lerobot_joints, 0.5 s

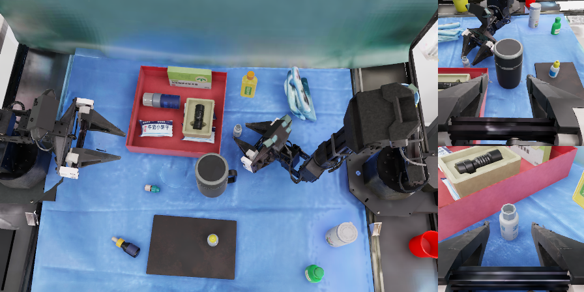R joints 1 30 57 41 -66 -3, 113 -90 31, 58 74 -33, 78 -62 -1, 46. L joints -4 -53 67 1 4 0, -17 177 254, -5 -95 -32, -100 6 -3, 44. Camera -272 -29 942, 35 0 -94, 3 -100 1
{"right_j1.pos": 0.9, "right_j2.pos": 29.7, "right_j3.pos": 56.6, "right_j4.pos": 41.1, "right_j5.pos": -66.3, "right_j6.pos": -2.9, "right_grip.pos": 67, "left_j1.pos": -3.5, "left_j2.pos": -53.2, "left_j3.pos": 66.5, "left_j4.pos": 1.2, "left_j5.pos": 3.8, "left_j6.pos": -0.2, "left_grip.pos": 63}

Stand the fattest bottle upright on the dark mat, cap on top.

{"right_j1.pos": 2.3, "right_j2.pos": -2.1, "right_j3.pos": 69.7, "right_j4.pos": 39.6, "right_j5.pos": -41.0, "right_j6.pos": -2.2, "right_grip.pos": 66, "left_j1.pos": -5.5, "left_j2.pos": -30.3, "left_j3.pos": 56.8, "left_j4.pos": -2.8, "left_j5.pos": 22.8, "left_j6.pos": 5.9, "left_grip.pos": 62}
